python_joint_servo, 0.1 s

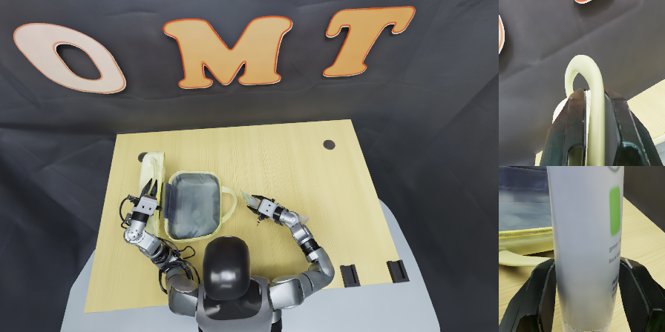R joints -35 -49 20 -6 29 5 35, 341 -70 157, 55 80 -24, 83 -47 31, 37. L joints -53 30 39 -31 25 47 -72, 346 252 342, 96 -25 9, -18 -85 -50, 9. Camera -84 -29 1156, 50 -3 -86, -5 -100 1
right.servo_j([-0.610, -0.863, 0.341, -0.107, 0.510, 0.090, 0.618])
right.gripper.move(0.037)
left.servo_j([-0.918, 0.522, 0.683, -0.537, 0.440, 0.817, -1.250])
left.gripper.move(0.009)

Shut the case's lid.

right.gripper.move(0.024)
left.servo_j([-0.939, 0.543, 0.736, -0.475, 0.411, 0.808, -1.265])
left.gripper.move(0.004)
